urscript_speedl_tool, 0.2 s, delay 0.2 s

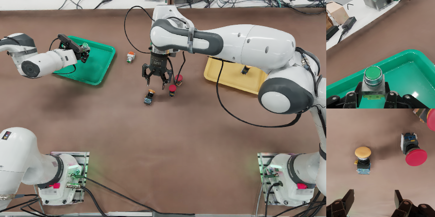R -50 807 391, -14 82 -55, 97 0 -26, 68. L -447 848 638, 26 62 74, 79 31 -53, 36. Camera 936, -2 95 33, 100 2 0

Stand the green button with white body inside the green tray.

speedl(in_tool([0.010, -0.028, 0.051, 0.03, -0.04, 0.10]), a=5) # right
rq_move(52) # right
speedl(in_tool([-0.022, -0.044, 0.031, 0.01, 0.05, -0.45]), a=5) # left
rq_move(254) # left
